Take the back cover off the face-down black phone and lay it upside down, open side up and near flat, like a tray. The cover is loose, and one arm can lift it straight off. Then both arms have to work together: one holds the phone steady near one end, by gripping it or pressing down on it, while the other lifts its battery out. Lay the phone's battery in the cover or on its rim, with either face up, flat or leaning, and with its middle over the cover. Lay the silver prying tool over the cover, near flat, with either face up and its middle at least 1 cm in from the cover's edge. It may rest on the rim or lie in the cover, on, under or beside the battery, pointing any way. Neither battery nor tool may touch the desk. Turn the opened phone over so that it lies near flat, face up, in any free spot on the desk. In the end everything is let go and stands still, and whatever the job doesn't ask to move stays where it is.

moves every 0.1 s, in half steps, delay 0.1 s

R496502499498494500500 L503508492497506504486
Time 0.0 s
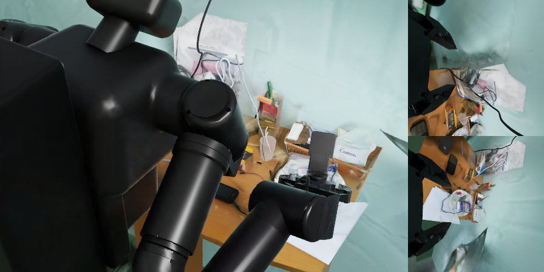C541 R564718452523561576596499472103e489671345 L458717552551559563577502436104e369701464

R492504497496488499500 L509518483495510507486
R487506494494478501500e548456467 L514526474492518511488
R481508491494472501500e560446463 L522532463490522515495e478488561
R476510488490468500500 L520532463489526517500e484488578
R469510489490468500500 L515532466489530521500
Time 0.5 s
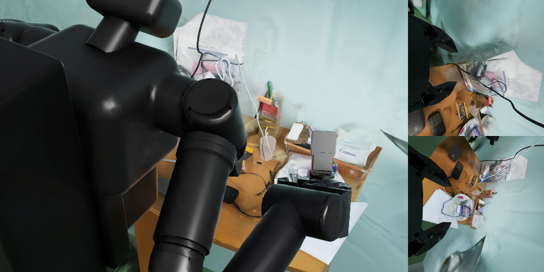C541 R560718452507564576600498492103e498665341 L462725543553569549565504424089e368699474

R469502493490466498500 L516522472489528521500
R464502494490466500500e557462487 L519510481489526519500e510480615
R466500495488466500500e560464489 L514504488489524521500e496454633
R467502493488468500500 L503506496490522523500
R483500495494480499500 L503502505496514514500
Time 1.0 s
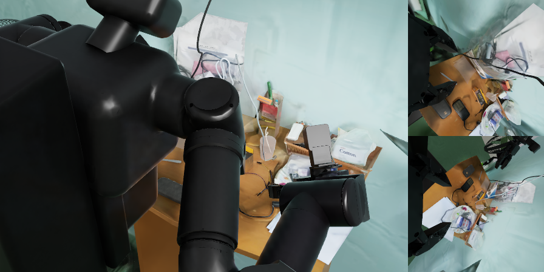C541 R551718451486571569598498521103e510658338 L465730534548584526544503410089e369694497

R484500496496484499500 L504500503496512510500e485446569
R485502494494484499500 L504502490492512511500e481438568
R484502496494486499500 L492502497496512514500
R486502496496488501500 L498500500496508510500
R492500497498492502500 Le489460531
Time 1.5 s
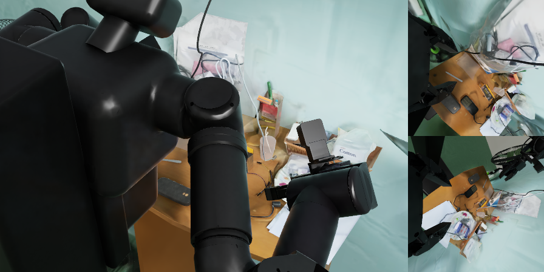C541 R547718450478573565594499533103e516655338 L466730532543589517535501407089e368684512

R494500497498494500500 L500498500499504504500e485456530
R491502495498494500500 L492500499499506506500
R487502494498492500500e514482498 L499500494497506504500
R488500496498492500500e516482499 L499500496497506504500e498468524
R496502497 Le495470519
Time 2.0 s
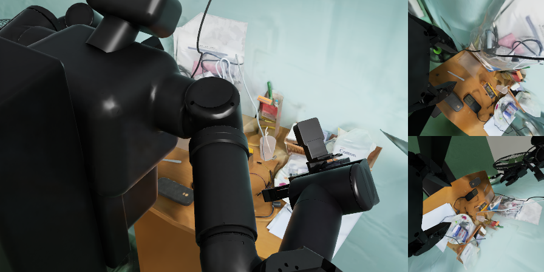C541 R545718450474574562592500539103e518653338 L466731530541590512531498405089e368678518

L495498507
hold
hold
hold
R500500500498496500500 L500502498502506502490
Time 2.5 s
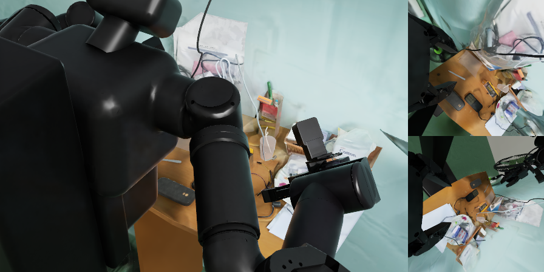C541 R545719449474574562592500539103e520652338 L466731531540591513531500405089e368674520

R500500500498492500500 L499504496501512506490
R500500498496488497500 L500502490501522508492e518480529
R500500498494484497500 L502498488503528509500e523474534
R498500498495482495500 L502496488506532511500
R500500498495482495500 L507496479504534513500
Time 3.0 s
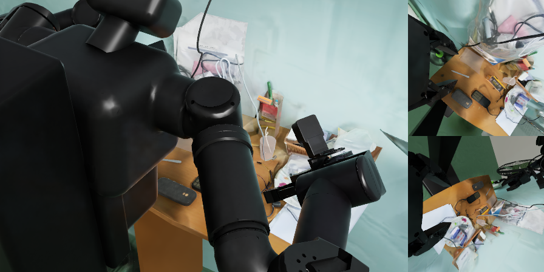C541 R545719449470577556587499549103e526651339 L464732527534594507511503401080e372672526

R498500498494480497500 L516504464502536512500
R500500498495480495500 L521508459502536510500e550466544
R500500500495482495500 L520514448504534511500
R498500500494482497500 L525514443504532511500
R500500498496486497500 L522514451501524508500e559486527
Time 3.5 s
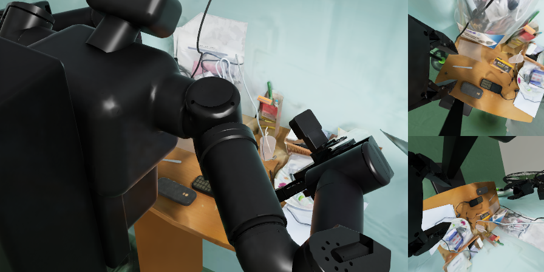C541 R545719449464580547578499562103e534649341 L468736515525597499481503402080e386669534

R500500498496488497500 L523514457503522509500
R500500498496486497500 L522518449504526511500
R500498500496488497500 L523516445501524508500
R500500498496486497500 L524516447501526508500e574482518
R500500498494484497500 L523522443502530510500e589478516
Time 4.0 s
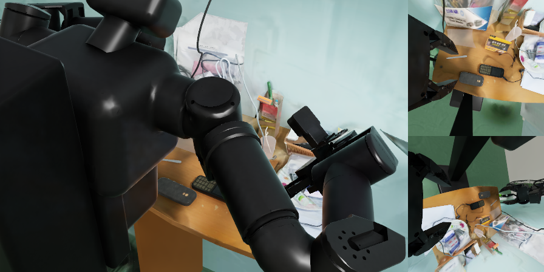C541 R545719449461582541571499571103e540648344 L472740502516599495462502408080e402668538

R500500498496488497500 L521514459505524509500
R500498500496490497500 L519518467503520507500
R500500498496490497500 L515522470501518506500
R502500498496492497500 L512524463499518506500e553486500
R500498498498494500500 L509520469499514506500e548474503
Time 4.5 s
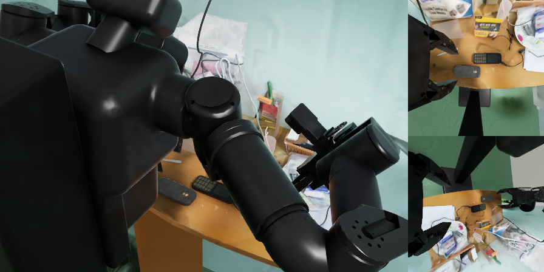C541 R545719449459584535564499577103e544647346 L476746492509599494446500416080e417667539

L508510487504512503500
R500500498498496500500 L507512495502506502500
L502516498e510484504
L500516498e507474509
L499510504
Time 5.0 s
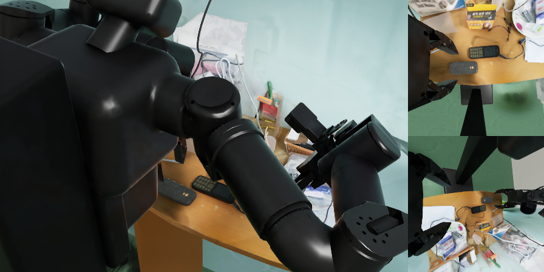C541 R545719449458585533562500578103e546647347 L477749490507600494442499419080e423663539

L499508504
L500510500
R500498500500498500500 L498512498e509470507
L497510495e513460510
L499502508
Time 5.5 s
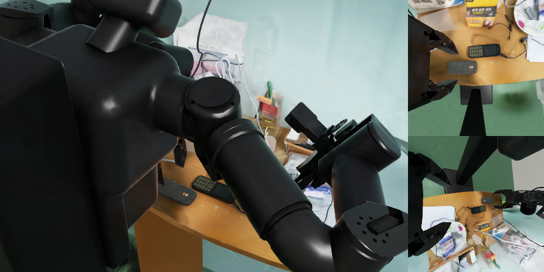C541 R545719449458585533562500579103e546647347 L477752490507600494442499419080e424660540

L501500504
hold
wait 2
L499518496500494498490
L497534495500490498490
L491540495500490502492
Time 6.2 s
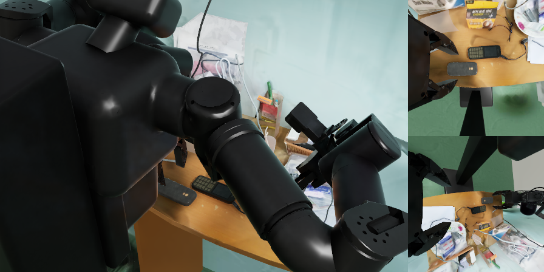C541 R545719449458585533562500579103e546647347 L478755490508600495444501417073e425658540

L492534497500492502500e505506497
L496518497e506492501
L497514504
L502514502
L498516500
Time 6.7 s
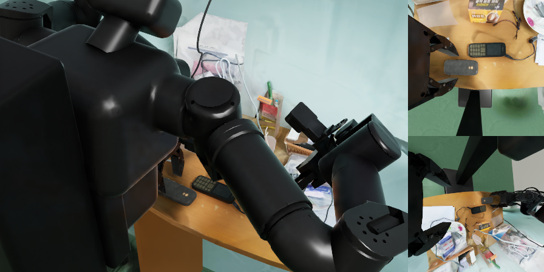C541 R545719449458585533562500579103e546647347 L477760490508600496447501415071e424660540

L498516498
L498516500
L498514498
L498510498
L498508500500498502472
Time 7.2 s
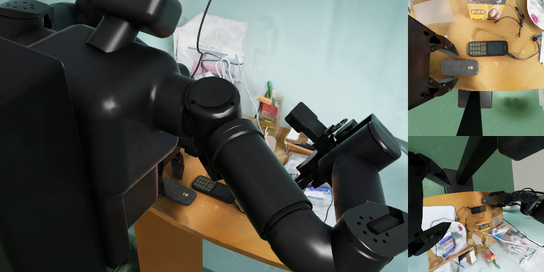C541 R545719449458585533562500579103e546647347 L477763489508600496447500415071e425662539

L500506500500498502472
L500504500500500500479e504492501
L500502500500500500488e504492503
L498502500500500500488
L498502500500500500488
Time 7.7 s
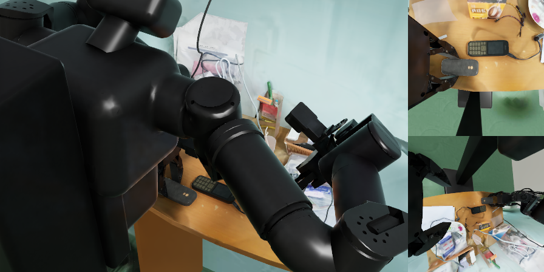C541 R545719449458585533562500579103e546647347 L477764489508600495447500415056e425661539

hold
R493496505503500505470 L498482500
R488490510508498511470 L498462500
R479484515513498520475 L512440500492500487490
R475482516516500527489 L524430500484502475490
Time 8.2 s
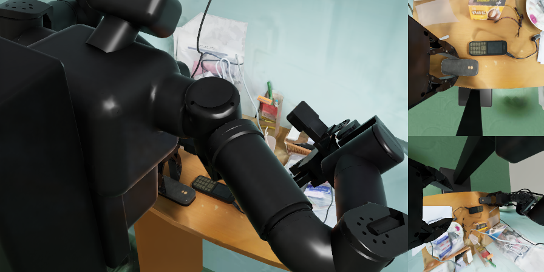C541 R542717451451579537560500580075e546648348 L477757488510599493446499416056e421658541

R471480518520500529500 L524436502480500471490
R471478520521500532500 L524446500481498469490
R469478519521500534500 L519454497479498468490
R471480520521500534500 L517458497478498470490
R469480519521500534500 L514462498480498471490
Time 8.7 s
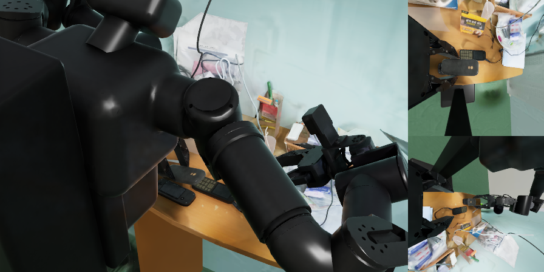C541 R534710456432554549559501581074e546653349 L485743486537589474445499416056e399654542

R469480519521500532500 L517462497480498471490e403508475
R469480519521500532500 L513460492478496472490e410510470
R469480519521500534500 L517456493478496470490
R468480521521498534500 L517452493478496470490
R466480523521498532500 L515452494478496472490
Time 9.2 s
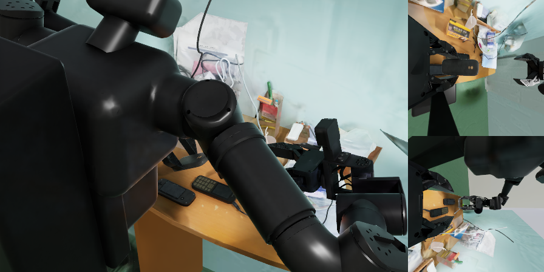C541 R527704461420522556558502581074e547660353 L491730483560568459445499417056e379654537

R466478525523498532500 L519448497480496473490
R466476525523496532500 L519444495480496471490
R467476529523496532500 L519440493480496471490
R469476532523498532500 L519442495482496473490
R481484521515498521500 L512466498488498484490
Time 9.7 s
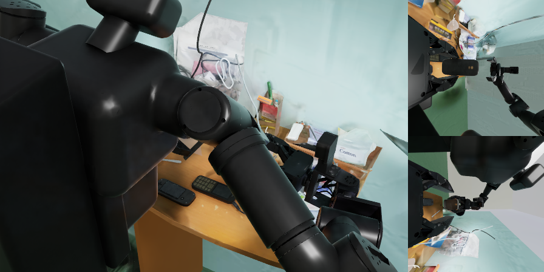C541 R518698467417488555555501583074e546673359 L497714481577541451446499416056e370656532

R481482521513498518500 L512466500490498484490
R478480523515498523500 L517454497487498478490e492518489
R477484521515498523500 L513460496489498480490e494520489
R481486517511500518500 L509472497490498486490
R485486516510500516500 L509474497490498488490
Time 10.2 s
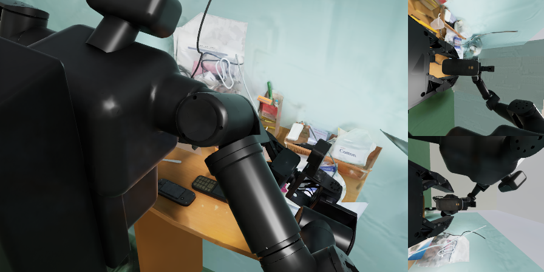C541 R514694471420469551554501584074e540685365 L501704480582524448447500415056e369659530

R486488512510498514500 L508476499492498489490
R488490510508500511500 L506482499493500491490
R491492509507500509500 L506486501495500493490
R493494505503500507500 L504494501
R495494505503500505500 L504494501499498496490
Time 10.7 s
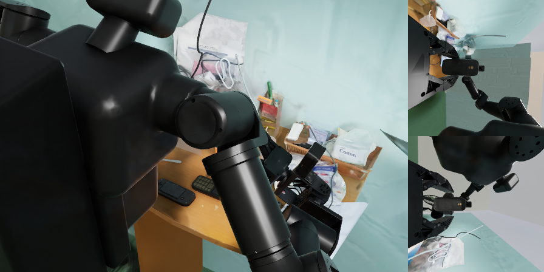C541 R511692473423459548553500585074e536691369 L502699479584515447447500415056e370660530

R495494505503500507500 L504492501497498495490
R493494505503500507500 L504492501497500495490
R493496505503500507500 L504492501497500495490
R493496505503500507500 L504492501497500495490
R495496505503500507500 L504494501
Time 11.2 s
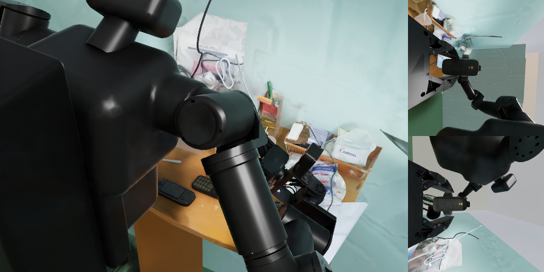C541 R510691475424455547553500585074e534693370 L503696478584510447447500415056e370661530

R498498502 L504498503
R498498502
hold
hold
R487492508
R478486513
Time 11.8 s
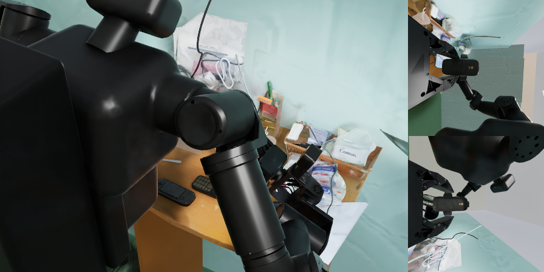C541 R509690475425453547553500585074e533694371 L503696479584509447447500415056e371662530

R476484514
R487490508
R489492506
R489494508
R487492508
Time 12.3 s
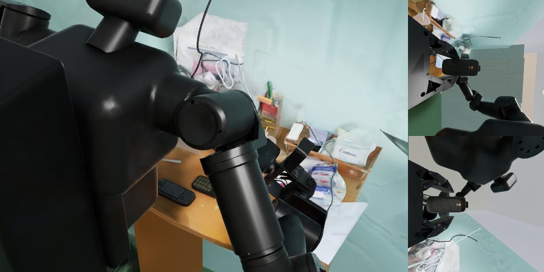C541 R505688477425453546553499585074e532695371 L503696479584509447447500415056e371662530

R489494508
R491494509
R491496507
R491494507
R495496507
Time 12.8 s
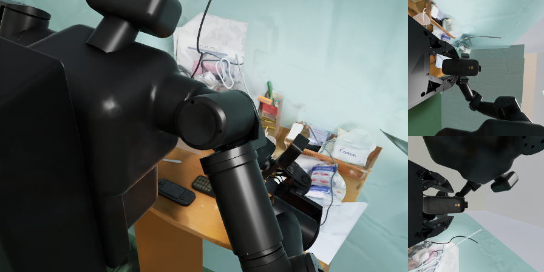C541 R502686479425453547553500585074e531695371 L503696479584509447447500415056e371662530

R497498506500500502469
R497498504500502500469
R497500504500502500475
R498500502500500500488
R498500502500500500488
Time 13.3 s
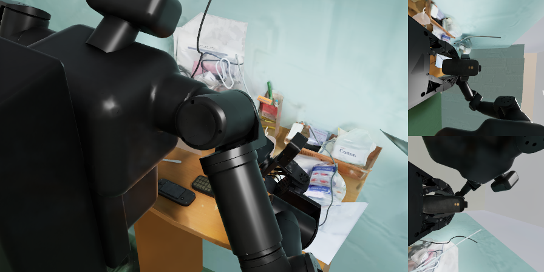C541 R502686479425453547553499585056e531695371 L503696479584509447447500415056e371662530

R498500502500500500488
L498500500498500500515
L498500502498500500514
L496500501500500500512
L492500501500500500505
R509506495 L480498509
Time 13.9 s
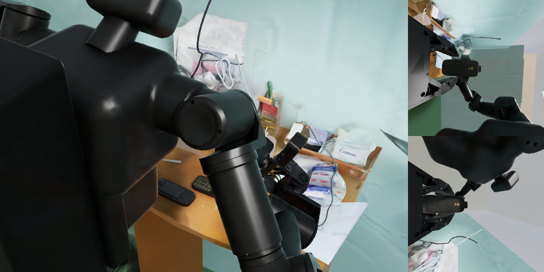C541 R502686479425453547553499585056e531695371 L503696480585509448448500415069e370661529

R518512489 L470496513
R523518485498500498490 L474500510509504497500
R520522487495500495490 L481502503517508495500
R518522487495500493490 L488500500521510495500
R516524486495498493490 L489500504521510495500
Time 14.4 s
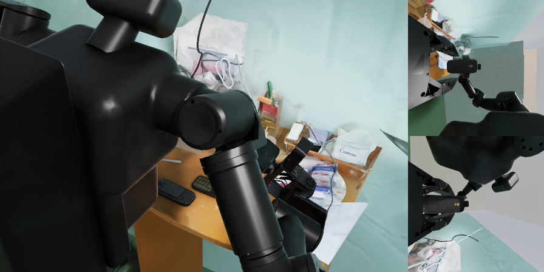C541 R506690477424456547553500585056e533694371 L498696481582512445444509418069e367659528

R516532486492498487490 L490502498526514492500
R516540488489496482490 L490506496532518489500
R514542490487496480490 L492508497534520489500
R509540491487496480490 L497508495534518489500
R509536493487496480490 L497510493532518487500
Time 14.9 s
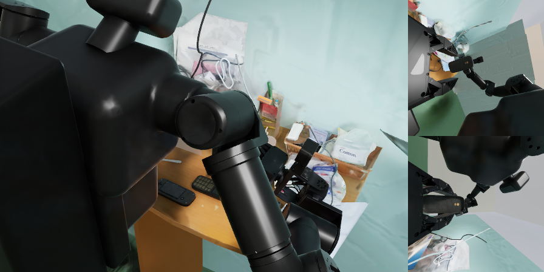C541 R508699474417472548550499587056e537690369 L496698480575522438434534433069e368657530

R509536497487498482490 L495512493532520487500
R507534497489498482490 L497518495532520489500
R505534497489496480490 L497516495532522487500
R504534499487496480490 L495518495530522487500e517512507
R506532501487498480490 L495518495530520487500e516512504
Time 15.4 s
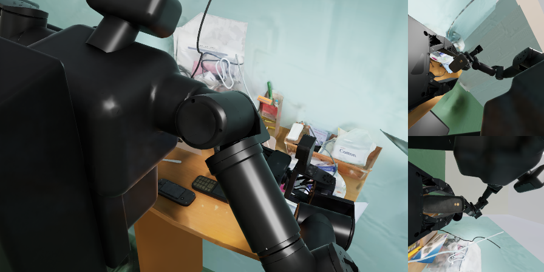C541 R509708473412492547547501588056e543686368 L494703479566532432430558459069e373658533

R504530499489498480490 L493522495528520486500
R505530497489496482490 L493522495528522486500
R505530497489496482490 L492524499530522487500
R504530499489498480490 L492522499530524487500
R504528499489498480490 L492524501528524486500
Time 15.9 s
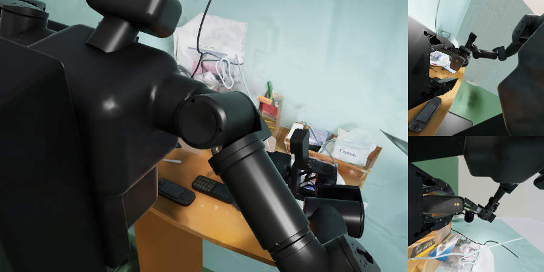C541 R510716473411512544545501590056e548681368 L492709478558543430433574490069e377659534

R505528497487496480490 L491524503528524486500
R505528497487496480490 L489526504528524486500
R507528497489498480490 L489524504529524484500
R507526495491498480490 L491524505527524484500
R505528493489498480490 L489524506526524486500
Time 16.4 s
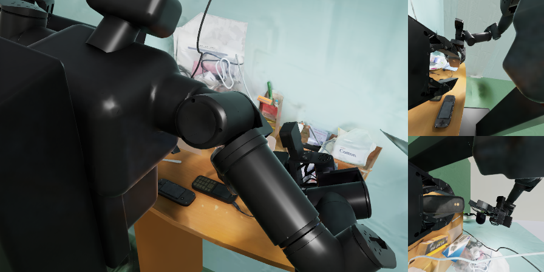C541 R511724472414532539542503591056e553676368 L489715478549553431445580522069e382660537

R505528493489498480490 L489526508528524486500
R505526493489498480490 L487524508526524486500e514508502
R507526493489498480490 L487524508526524486500e514508502
R507526491489498480490 L487526506526524486500
R508524489489498480490 L485524506526526486500
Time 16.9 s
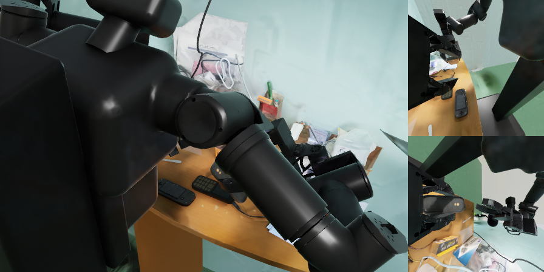C541 R513732470421551533542505591056e557670368 L486723481542564435463577552069e386660538

R508524489489498480490 L485522506526528486500
R508524489491500480490 L487522508526526486500
R508524487491500480490 L487522508526526486500
R507524483489500480490 L484522510526526488500
R508522485491500478490 L484520510526526488500
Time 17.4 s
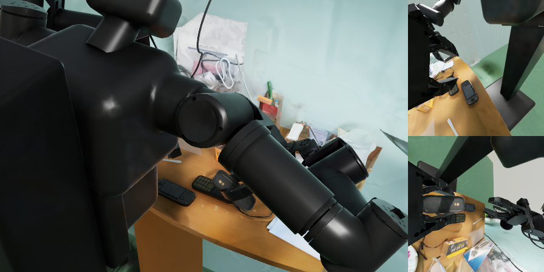C541 R515738467431567528542506590056e561665368 L482729483536574443487565575069e389660539

R508522485491500478490 L484520510526526486500
R507522483491500480490 L484520510526528486500
R507522481491500480490 L484522510526526488500
R507524479491500478490 L485522508526526488500
R505524479491500478490 L485520508526526488500
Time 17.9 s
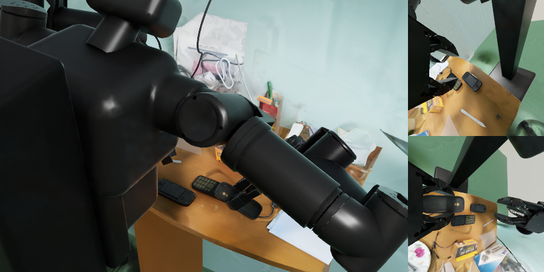C541 R518744463446581522544505590056e563661369 L478735486533582453513545588069e389660539

R505524479491502480490 L485520508526526488500
R507524479493502481490 L484522510526526488500e487510492
R508526477493502479490 L481526507526526488500e485512492
R506532477493502479490 L485528506524524488500
R504536476495502481490 L481530505524524488500
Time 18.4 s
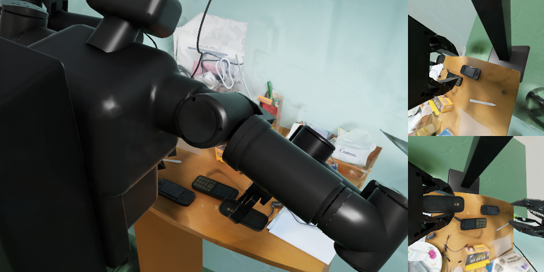C541 R521752457464592517546502589056e564661370 L476741490534588467537520591069e387661538

R499534482496502487490 L485526504522520489500
R498528488497502491490 L486522500517516493500
R499526492497502493490 L490520500515516494500
R500526490497502493490 L490520500515514494500
R497518491 L494512501509508495500
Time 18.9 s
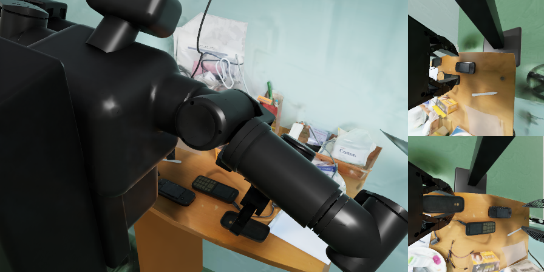C541 R522759454473595515548499588056e562665370 L474747491537590476552501585069e385662537

R497512493 L494512499
R502510498 L498514502
R502510498 L498516502
R500508500 L498514502
R500508500 L498512500
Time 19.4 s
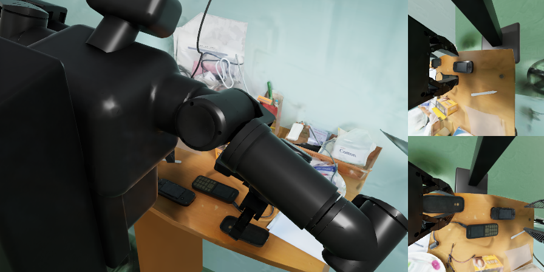C541 R522762453474595515548500588056e561667370 L474750491538590476553500585069e384663536

R500508500 L498512500
R500508498 L498514500
R500506498 L498512500
R500504498 L498506500
hold
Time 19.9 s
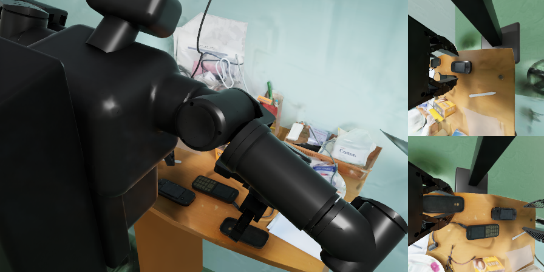C541 R522763453473595515548500588056e561668370 L473752491537590476553500585069e384664536

hold
hold
R500500500500500500514 L498512502
R500498500500500500512 L494524501
R500498500500500500510 L490530500
R500496500 L490530500
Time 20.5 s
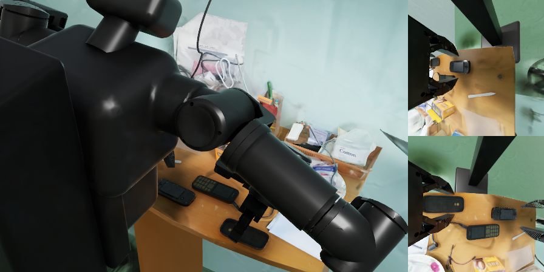C541 R522763453473595515548500588066e561667370 L473755491538590477553500585069e384664535

R500478500 L492528501
R500460500 L494526499
R479460519502500502500 L496520499
R458470536 L498516500
R444474546503500505500 L498512500
